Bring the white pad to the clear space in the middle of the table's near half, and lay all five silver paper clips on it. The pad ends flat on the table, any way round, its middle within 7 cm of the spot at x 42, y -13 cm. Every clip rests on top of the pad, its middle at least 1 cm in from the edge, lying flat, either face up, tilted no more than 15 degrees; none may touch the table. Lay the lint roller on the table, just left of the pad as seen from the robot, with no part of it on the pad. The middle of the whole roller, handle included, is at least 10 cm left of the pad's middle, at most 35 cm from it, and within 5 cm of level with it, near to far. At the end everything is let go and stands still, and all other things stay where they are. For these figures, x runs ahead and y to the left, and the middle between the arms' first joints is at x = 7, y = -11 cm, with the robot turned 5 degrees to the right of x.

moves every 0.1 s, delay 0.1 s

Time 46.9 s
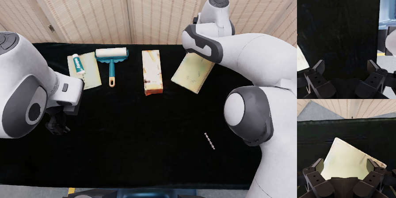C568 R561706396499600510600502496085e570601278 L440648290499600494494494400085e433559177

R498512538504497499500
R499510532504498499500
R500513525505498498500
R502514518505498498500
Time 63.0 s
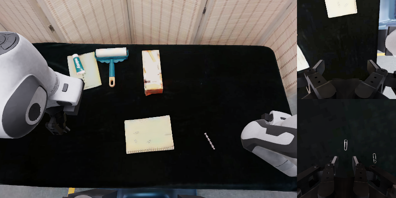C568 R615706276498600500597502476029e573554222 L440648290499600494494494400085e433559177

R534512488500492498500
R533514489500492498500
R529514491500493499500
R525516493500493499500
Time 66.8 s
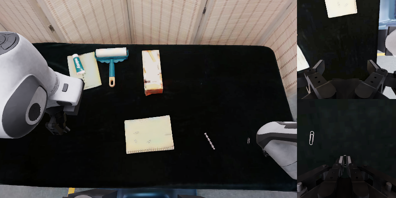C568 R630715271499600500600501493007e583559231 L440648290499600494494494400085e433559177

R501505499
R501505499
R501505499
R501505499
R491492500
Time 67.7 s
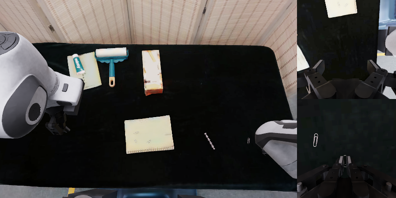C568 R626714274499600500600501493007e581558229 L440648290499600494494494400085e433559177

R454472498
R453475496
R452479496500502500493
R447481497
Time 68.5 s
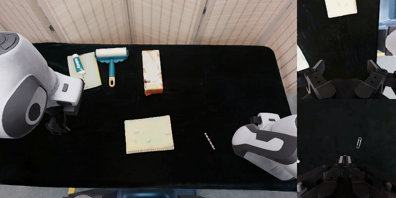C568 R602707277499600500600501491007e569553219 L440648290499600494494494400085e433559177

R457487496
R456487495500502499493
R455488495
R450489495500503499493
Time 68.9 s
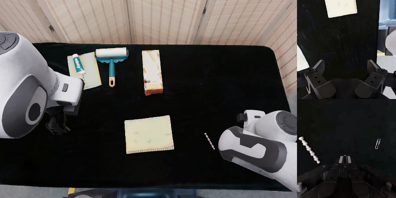C568 R590705279499600500600501491007e565552216 L440648290499600494494494400085e433559177

R458490494500503499493
R457490495500503500493
R456491495500504500493
R452491496500504500493
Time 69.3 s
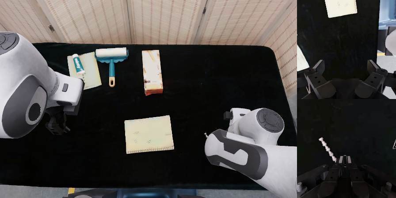C568 R577705281499600500599501490007e562552214 L440648290499600494494494400085e433559177

R460491494500503499493
R459492494500503499493
R459493494500504499493
R454493495500504499493
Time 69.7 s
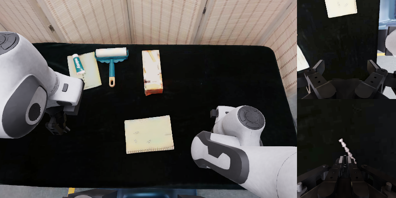C568 R565705282499600500599501489007e559552214 L440648290499600494494494400085e433559177

R463493494500503499493
R462494496500503499493
R461495498500504499493
R456496501500504499493
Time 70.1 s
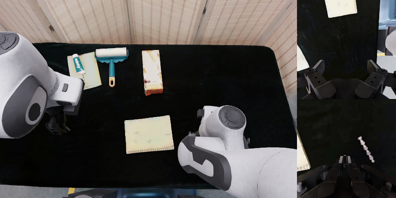C568 R553705282499600500599501488007e556552214 L440648290499600494494494400085e433559177

R464497501500504499493
R462500502500503500493
R460503502499504500493
R455506503498504500493
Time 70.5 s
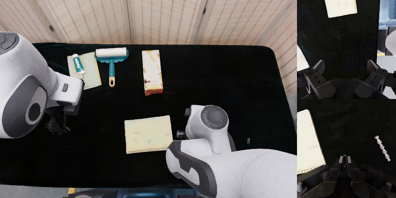C568 R542704283500600501599501487007e554552214 L440648290499600494494494400085e433559177

R463506503498503500493
R463508503499503500493
R467509503499503499493
R468510504499503499493
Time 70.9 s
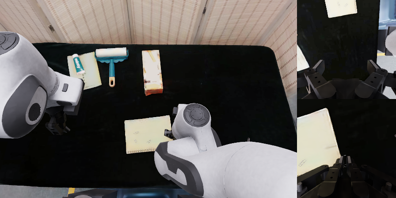C568 R530705285499600500599501484007e553553219 L440648290499600494494494400085e433559177

R471509503
R476511503
R482511502
R487511501
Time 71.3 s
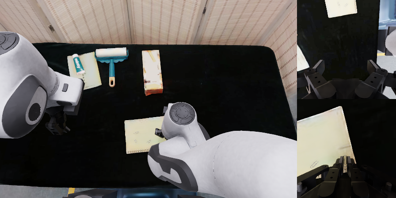C568 R522708286498600500599501483007e552554225 L440648290499600494494494400085e433559177

R490510501500502498493
R492509501
R494507501
R497507501
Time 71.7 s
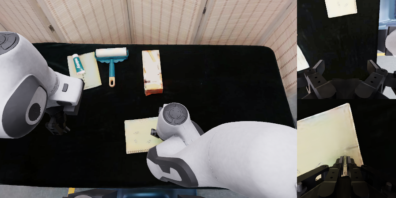C568 R519711286499600499598501483007e552556230 L440648290499600494494494400085e433559177

R500508501
R502507501
R503506500
R502503500
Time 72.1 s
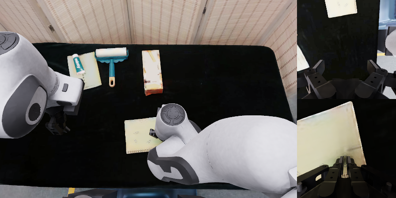C568 R518713286499600499598501483007e552557233 L440648290499600494494494400085e433559177

R502501500
R502500501
R502500501
R503500501
R503500500
R503500500
R503500500
R503500500
R503500500
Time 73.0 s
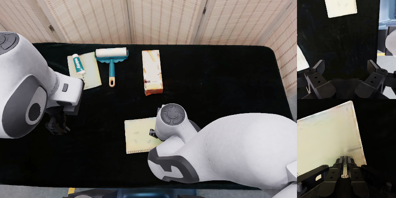C568 R518713286499600499598501482007e552557234 L440648290499600494494494400085e433559177

R502500500
hold
hold
hold
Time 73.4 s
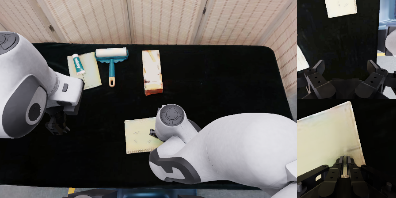C568 R518713286500600499598500482007e552557234 L440648290499600494494494400085e433559177

hold
hold
R501499500501501500523
R500499500501500500523
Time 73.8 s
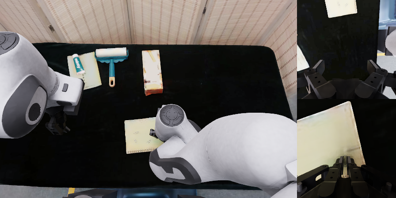C568 R519713286500600500598500481007e552557234 L440648290499600494494494400085e433559177

R500499500500500500523
R500499499500500500512
hold
hold
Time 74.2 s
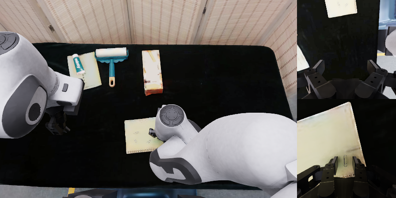C568 R518713286500600500598500481030e552557234 L440648290499600494494494400085e433559177

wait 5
R511491498 L501504510500496500470
R521483498 L503509520500492500470
R536480498500501500500 L504514531501486501471
R549478496 L506518540500483501486
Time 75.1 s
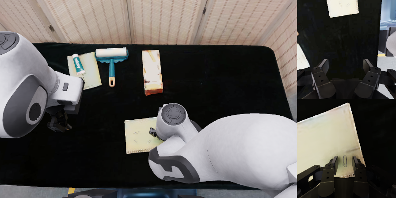C568 R520712287498600499598502480030e553556232 L440649293499600496498496400055e434558179

R557479494 L507520544499481501500
R544484492 L506516536498486500500
R544487491501500498500 L506515538498485500500
R545489491 L506515539498484500500
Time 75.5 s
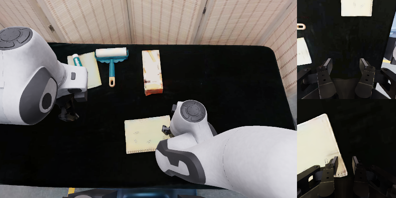C568 R533708287499600500598501478030e555554225 L441654301499600496513496401055e435554189

R551490491 L507516543499481500500
R542491492 L506513535499485500500
R544491493499500499500 L507515537499485500500
R545492492 L507516539499484499500
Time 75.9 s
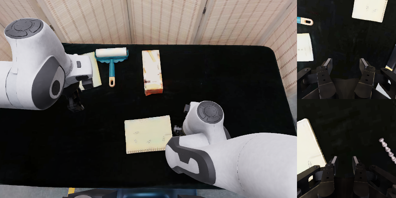C568 R545707287499600501597501477030e556553221 L442657310498600496527496404055e437552200

R550492492499501499500 L507518543500481499500
R540493492 L506515535500486499500
R541494492 L506517536500485499500
R542494491 L507518538500484499500
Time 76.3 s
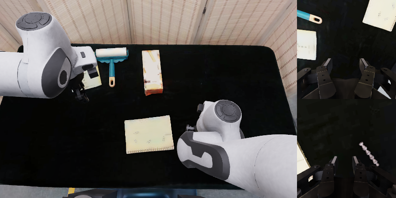C568 R557706287499600500597501475030e559553220 L443661318499600496541497409055e437551210

R548494491500499500500 L508519542500481500500
R539494491 L507515535499486499500
R541495491 L507517537499485500500
R541496491500499499500 L506519539500484500500
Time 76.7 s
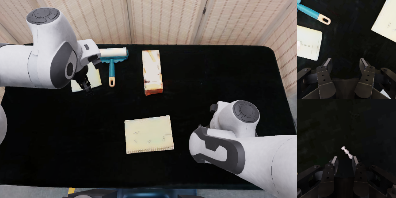C568 R568706287499600500597501474030e561553219 L445664326499600496554497416055e438552219

R547496492 L506520544500482500500
R537496493 L505517536500486500500
R540498494500499499500 L504519537500486500500
R541499496 L504520539500484501500
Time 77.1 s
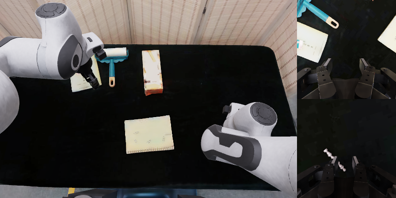C568 R579706285499600501596501472030e564553219 L446668334500600497566497425055e438553229

R547500498499499500500 L504522543501482501500
R538500499 L503518535500487501500
R540504499 L503520537500487501500
R542508499498498500500 L503521539500485502500
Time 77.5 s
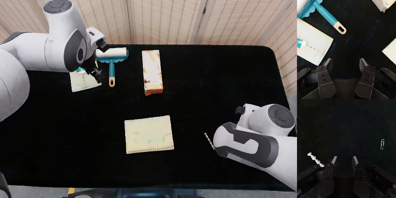C568 R591705285500600502596501471030e566553219 L447673342501600497576497435055e438556238

R547511498 L504522543501482502500
R538510499 L503519536501487502500
R540513499498499500500 L505523539501485502500
R541515500 L506526543501483502500
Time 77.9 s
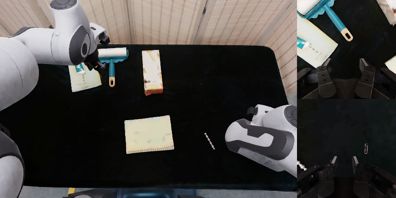C568 R602706284500600501595501470030e570554222 L448677350501600497585498447055e438559247

R538515500 L506524541501483502500
R533518500499499500500 L506528545501482502500
R527521501 L505531548501480502500
R520520501 L503529545501482502500
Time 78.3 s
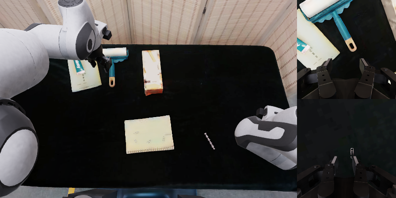C568 R611710284500600500595500469030e574556227 L450683359501600498593498464055e438564256

R513518502 L503532546501481502500
R509515502 L503533545501481502500
R506512502 L503531542501481502500
R505510502 L503530537501482502500
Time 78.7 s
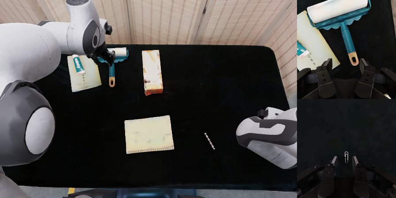C568 R613714284500600500595500469030e577558232 L451690369501600498598498481055e439571265

R505508502 L503527532501483502500
R504507502 L503524527501485501500
R504506502 L503520524502487501500
R504505502 L502517521502489501500
